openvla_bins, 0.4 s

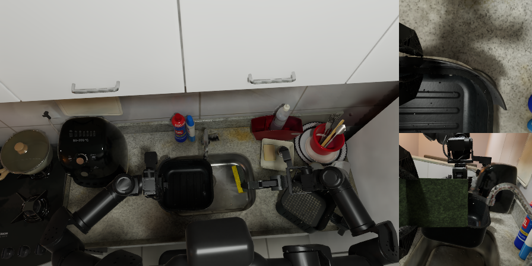R 169 215 1159, -92 16 35, 37 19 91, 65. L -178 242 1299, 2 23 97, 100 -8 0, 27. Camera 1377, 0 -42 -91

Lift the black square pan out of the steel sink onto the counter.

128 128 128 128 128 128 145 113 134 127 128 125 129 0
